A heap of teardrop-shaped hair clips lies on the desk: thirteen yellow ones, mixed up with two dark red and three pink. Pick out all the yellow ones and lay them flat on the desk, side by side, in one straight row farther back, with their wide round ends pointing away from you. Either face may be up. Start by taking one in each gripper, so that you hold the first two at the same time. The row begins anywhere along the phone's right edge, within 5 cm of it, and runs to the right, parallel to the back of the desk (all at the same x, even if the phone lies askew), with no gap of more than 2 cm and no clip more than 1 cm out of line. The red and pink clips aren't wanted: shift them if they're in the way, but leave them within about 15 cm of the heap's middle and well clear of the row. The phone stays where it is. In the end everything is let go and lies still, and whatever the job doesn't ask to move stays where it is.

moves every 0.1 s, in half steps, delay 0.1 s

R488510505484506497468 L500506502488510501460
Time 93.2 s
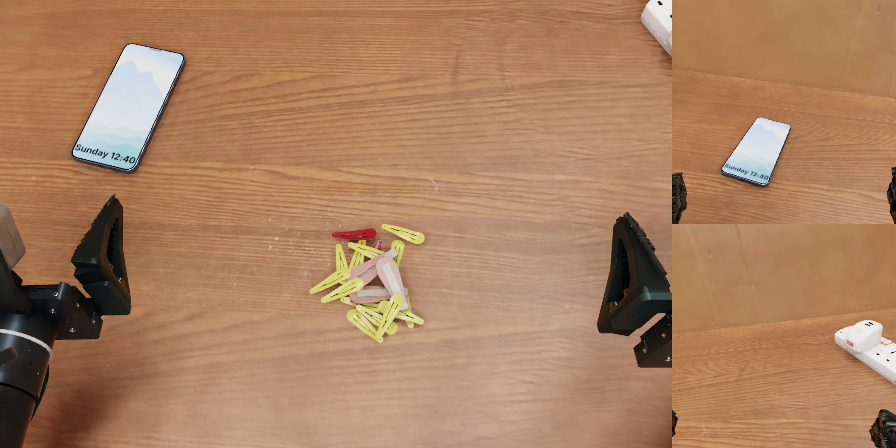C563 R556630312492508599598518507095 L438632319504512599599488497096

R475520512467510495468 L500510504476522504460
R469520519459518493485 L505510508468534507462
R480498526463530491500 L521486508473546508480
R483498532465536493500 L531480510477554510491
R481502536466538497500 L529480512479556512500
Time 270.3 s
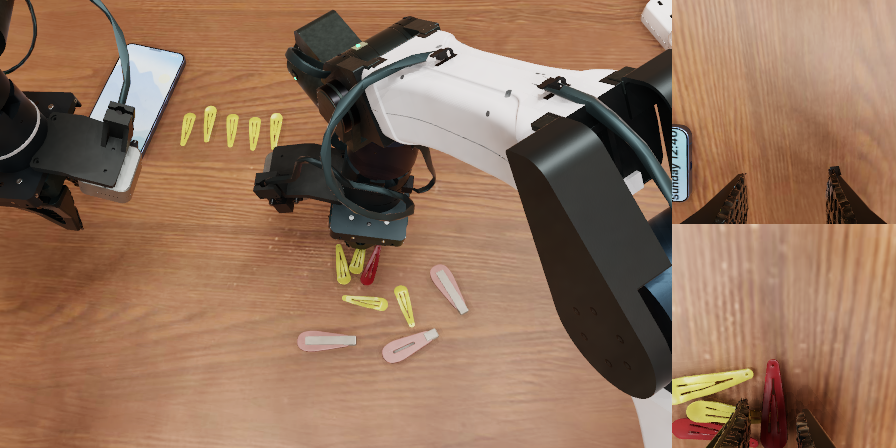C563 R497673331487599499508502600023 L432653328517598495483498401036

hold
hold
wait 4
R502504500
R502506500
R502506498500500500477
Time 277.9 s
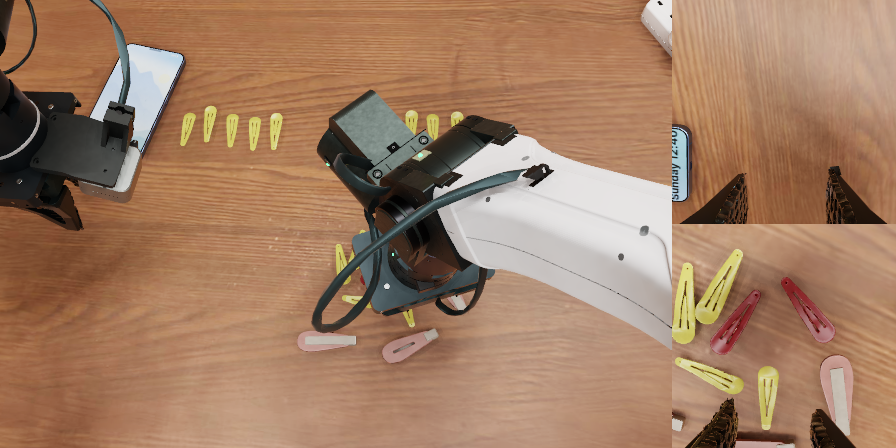C563 R508667314494598517595501530035 L432653328517598495483498401036

R491498493504514504500
R493498493504512504500
R495496492504506502500
R496492494
R494490497
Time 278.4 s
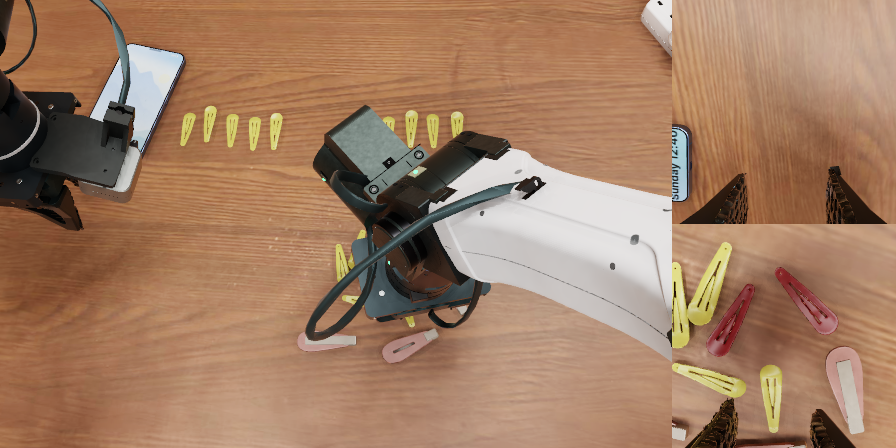C563 R508668313494598517597502523035 L432653328517598495483498401036

R494488498
R494490498
R494490498
R496488500
R498490502
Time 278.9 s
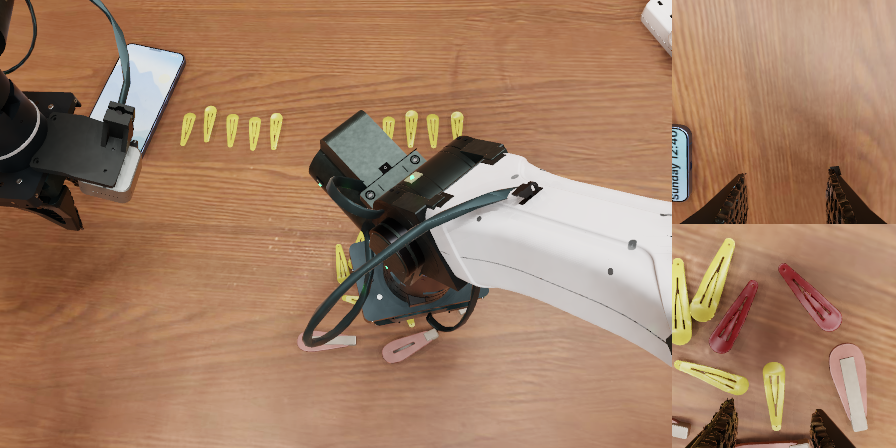C563 R507668313494598518597502523035 L432653328517598495483498401036

R498494502
hold
hold
hold
R498512496500496500487
R495522492500492500487
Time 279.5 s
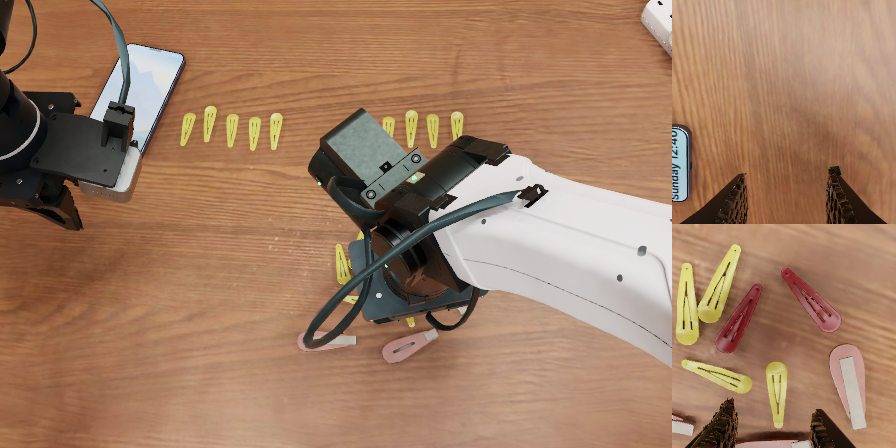C563 R506667313493598520597502523029 L432653328517598495483498401036

R499522490500490498493
R503524488496492496500
R505524490494494495500
R505528492491494493500
R505528492491496493500
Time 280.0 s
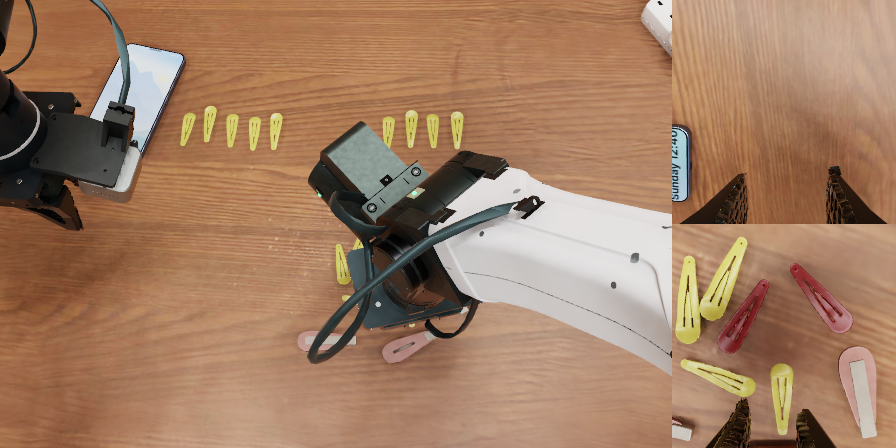C563 R506669312492598520597502525023 L432653328517598495483498401036

R505526492494496495500
R503518494494496497500
R503516494496496496500
R503516494494496497500
R503516494494496497500
R503516494496496496500
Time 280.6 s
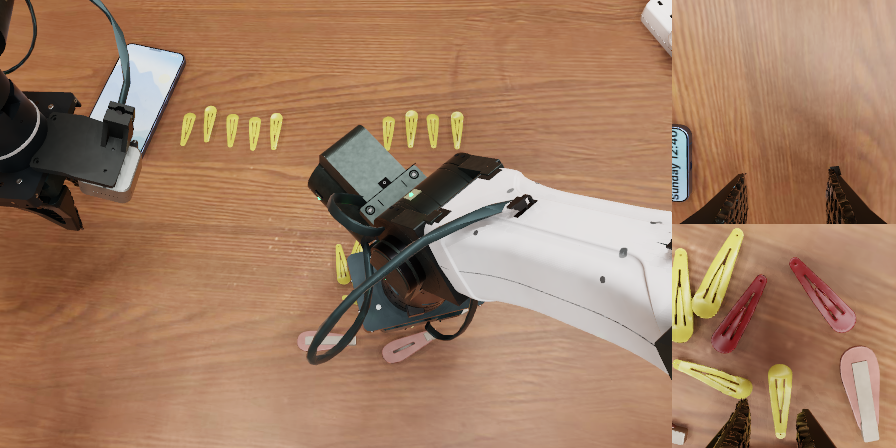C563 R507671312494598519596501526023 L432653328517598495483498401036

R503516494496498496500
R503516494494498497500
R505518492494500497500
R503514494
R502506496
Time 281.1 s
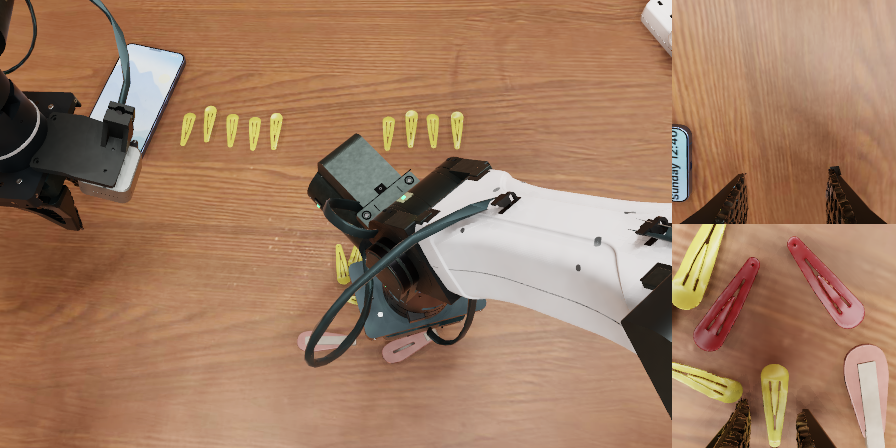C563 R508674311496599516596499527023 L432653328517598495483498401036

R500504498
R500504498
R500504498
R500504498
R500504498
R500504498
R500504498
R500504498498500500477
R500504498498500500477
R500504498498500498490
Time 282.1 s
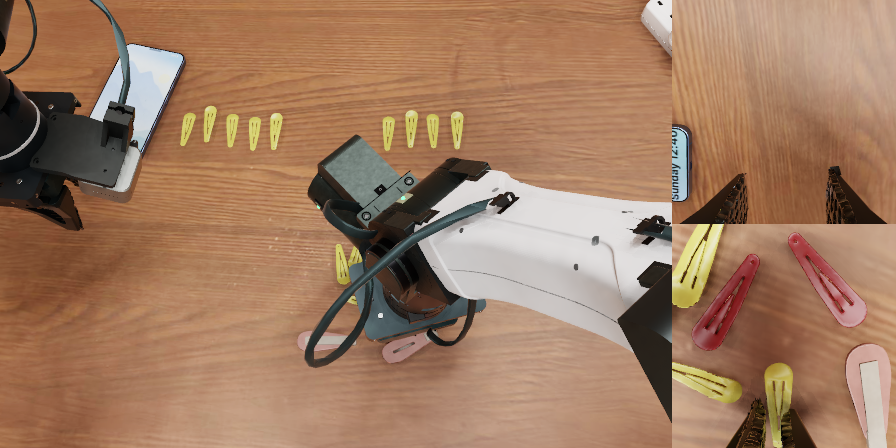C563 R507674311496599516596500528010 L432653328517598495483498401036

R500504498498500498490
R500504498498500500490
R495480506504500506490
R489458513511500509490
R487434515515500515490
R487412515520500518490
R488422521515504515490
R492446527509506509490
R488458553504512504490
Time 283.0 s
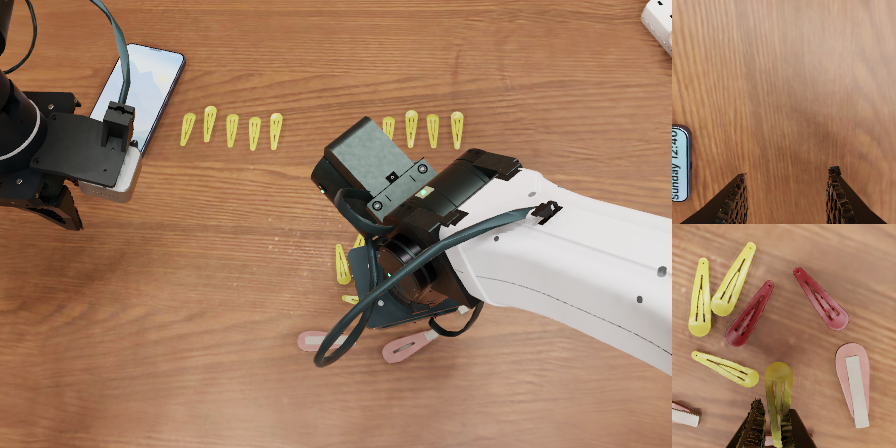C563 R507666312491597521596503528010 L432653328517598495483498401036

R476454580504516504490
R480462578504516504490
R484472580502518504490
R487476585502518502490
R484478596504518504490
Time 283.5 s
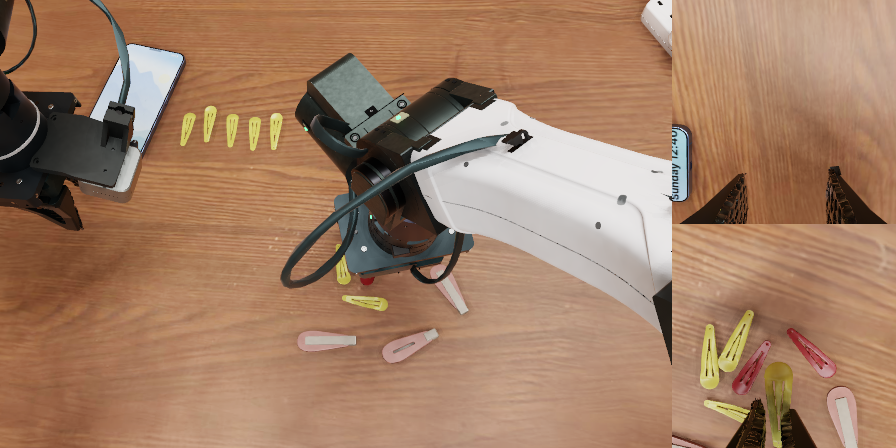C563 R503663325494598520598502520010 L432653328517598495483498401036

R484478598504518504490
R484476598502520502490
R484478600502520502490
R484484600504520504490
R488488593504520504490
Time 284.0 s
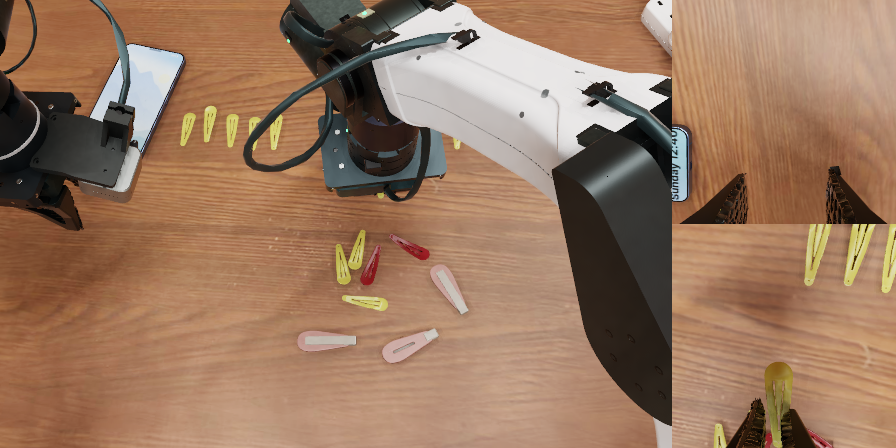C563 R500663343497598518599501511010 L432653328517598495483498401036

R491490581504518502490
R493488565504516502490
R496490552504514502490
R498492546504514502490
R501494542506514502490
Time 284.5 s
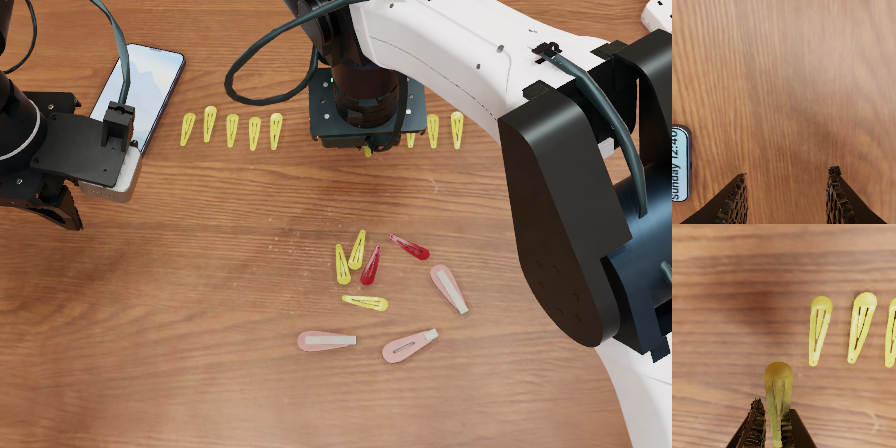C563 R497665353498599517600501505010 L432653328517598495483498401036

R503496538504512502490
R503492534504512500490
R503490534506512500490
R503490532506512502490
R505490532506512502490
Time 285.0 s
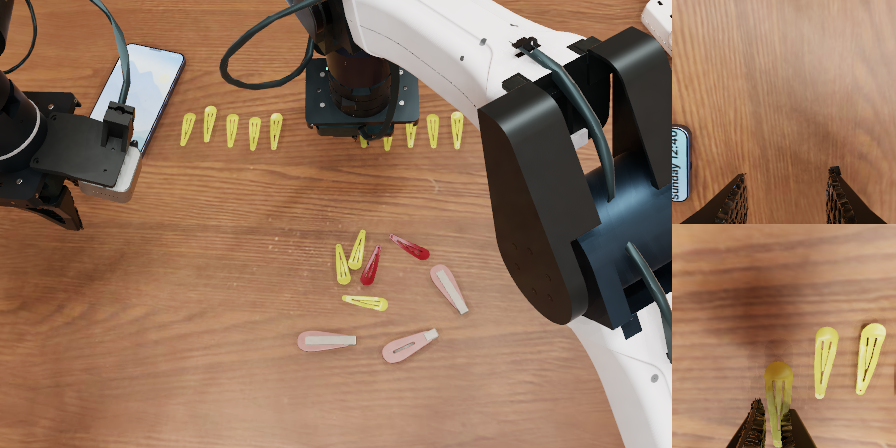C563 R496668357499599516600501502010 L432653328517598495483498401036

R506488530506510500490
R508486525504510500490
R508484521506508500490
R508482519506508502490
R508482519506506502490
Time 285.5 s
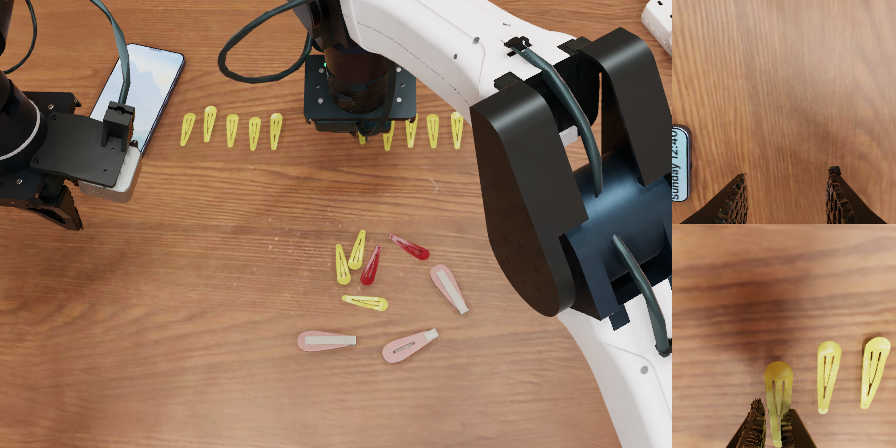C563 R496669358499599516600501500010 L432653328517598495483498401036

R507482517506506502490
R507482517506506502490
R505482516506506502490
R501484514506504500490
R499488508
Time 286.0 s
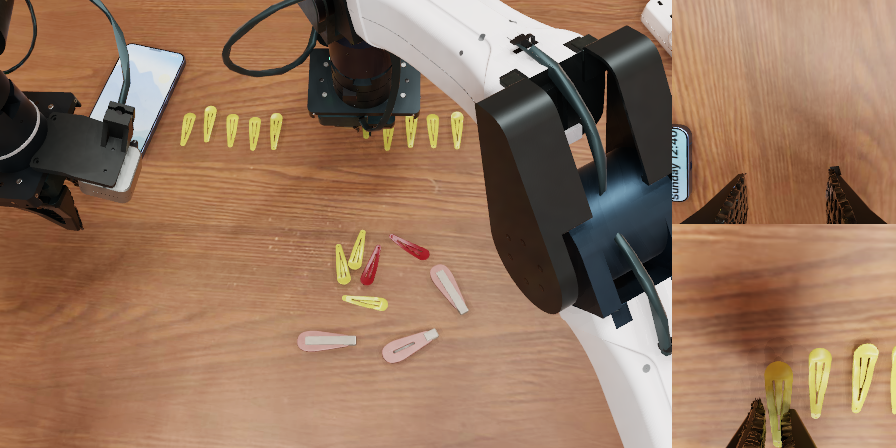C563 R497668360499598518600501497010 L432653328517598495483498401036

R498492502
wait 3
R498508496
R496516496498500500490
R498516496
R498524496496500498490
R500530496
R500534498
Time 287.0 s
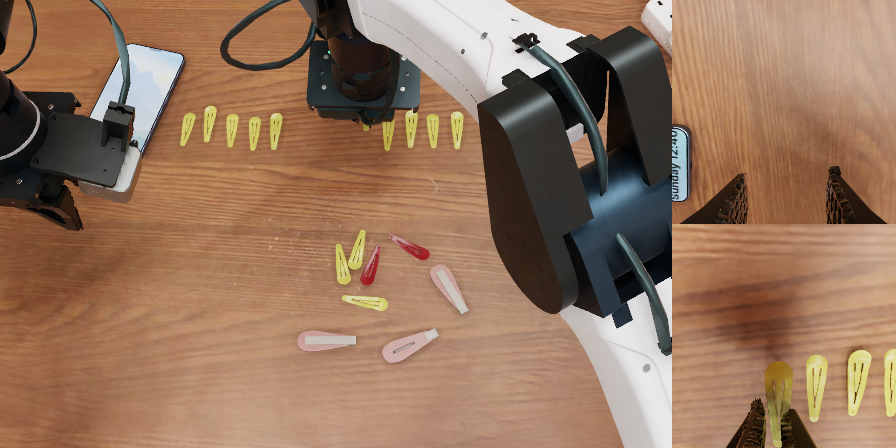C563 R497668361500598518600501496010 L432653328517598495483498401036

R498534498
R498536498496500498490
R500538496
R500534496
R498524498
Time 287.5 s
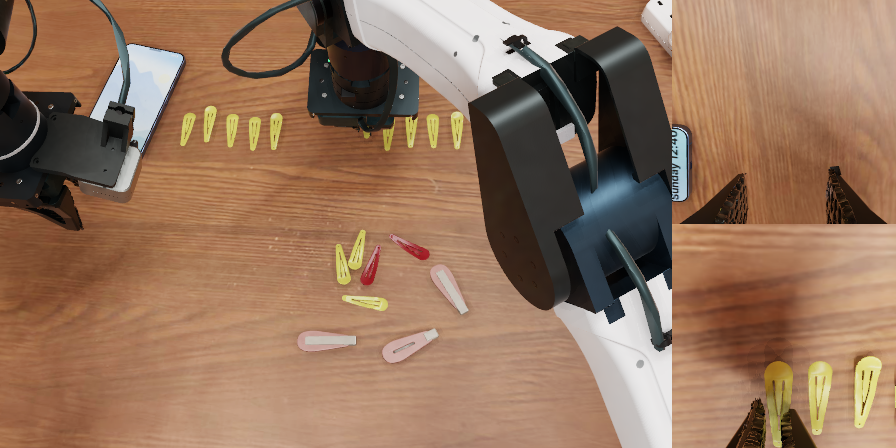C563 R497671361501599517600500496010 L432653328517598495483498401036

R498518498
R498518498
R498518498
R498518498
R500518496
R502514496
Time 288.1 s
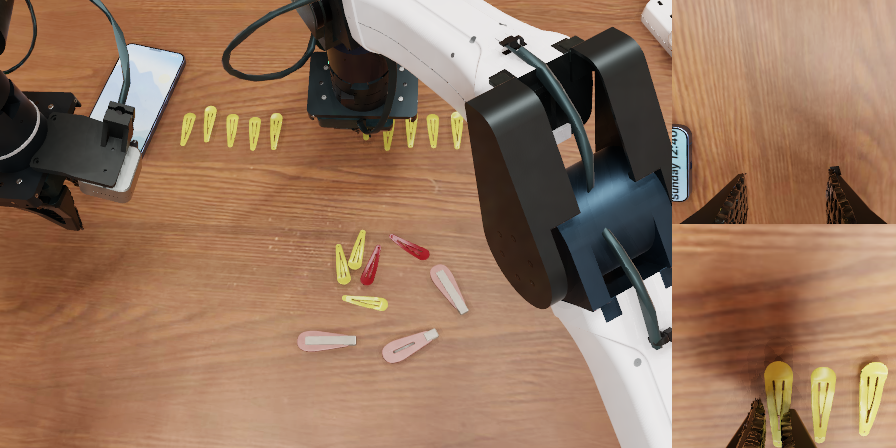C563 R497672361501599517600500496010 L432653328517598495483498401036

R500508496
R502506496
R502506496
R502506496498498500514
R500504496498498500506
hold
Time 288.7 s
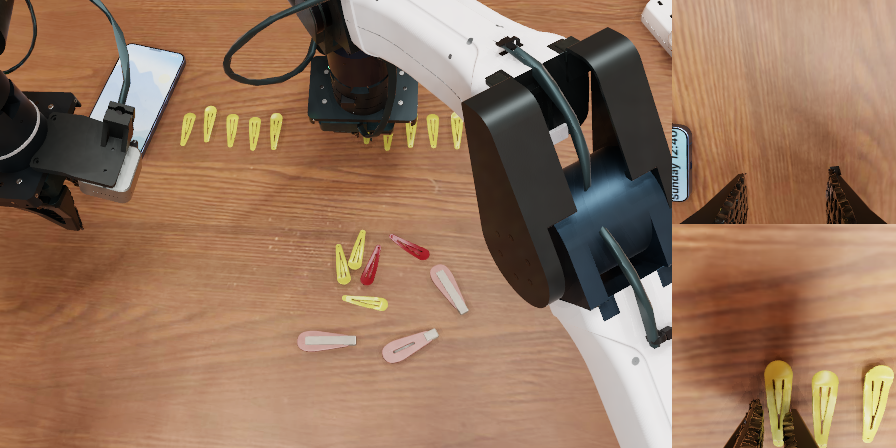C563 R497673361501599517600500496019 L432653328517598495483498401036

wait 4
R496480502502500502500
R495460506506500505500
R495438508511500507500
R495416508513500509500
R494416498513500507500
R495418490511502507500
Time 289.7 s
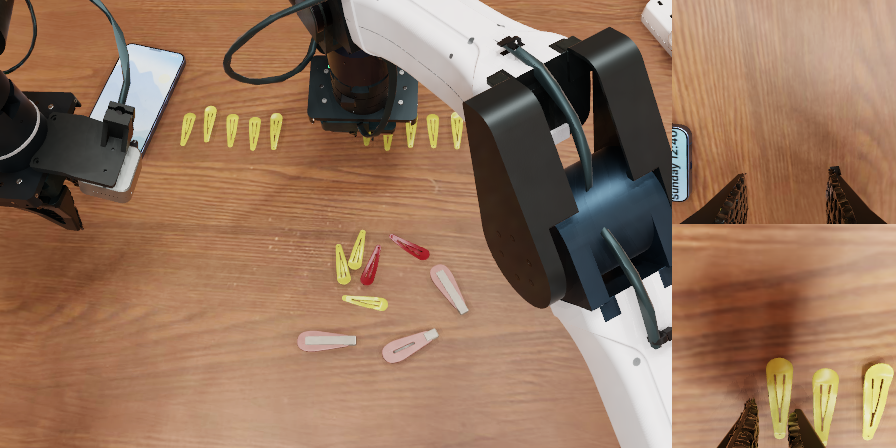C563 R497671361500598518600501496016 L432653328517598495483498401036

R497428460504504506500
R494438432500508504500
R491442441502508506500
R487442439505508508540
R491448435505510508540
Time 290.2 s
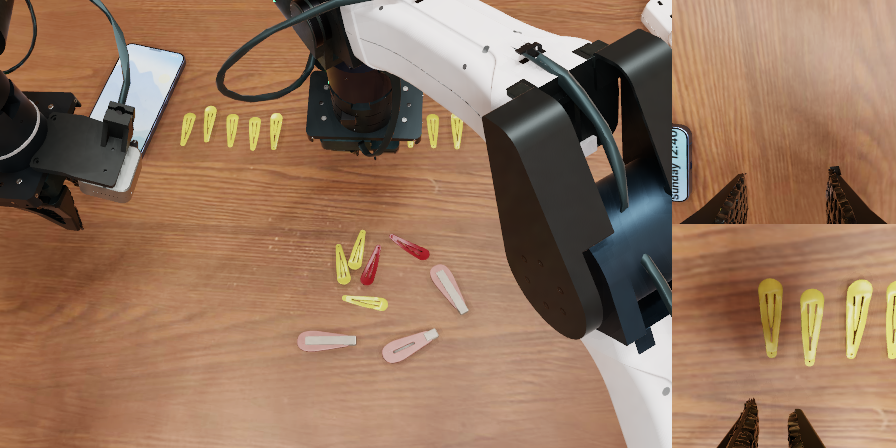C563 R498667349501599514600499495036 L432653328517598495483498401036

R492452428503512508527
R490454427505512510508
R490456425505512510500
R492456422503512510500
R490464423503512510500
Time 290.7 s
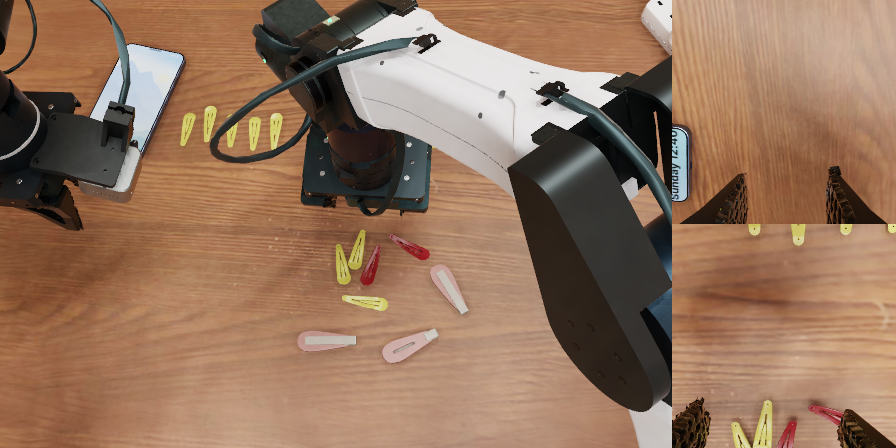C563 R498665332502599510600499491062 L432653328517598495483498401036

R488470431503512510500
R491474439503512508500
R490474457505512508500
R491478469505512508500
R490482477507510509500
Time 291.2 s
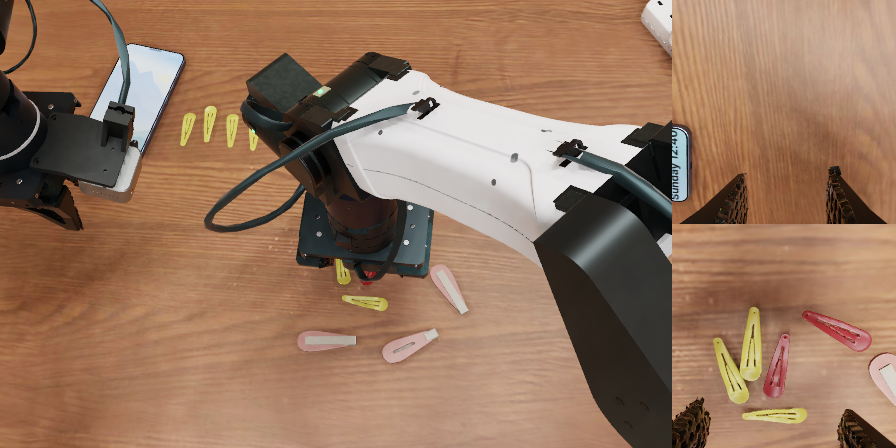C563 R498666319502600508599499487062 L432653328517598495483498401036

R492486481505508510500
R493484483505508508500
R491480487505506508500
R489478489507506507500
R489478491507506509500
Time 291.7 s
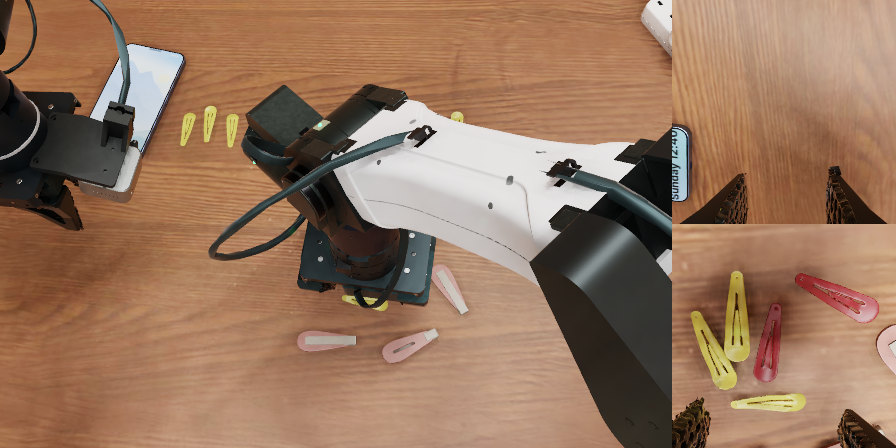C563 R498669314503600506599498485062 L432653328517598495483498401036

R489478491507506509500
R491478493507504507500
R490474497507504507500
R488472501507504507500
R488470503507504507500
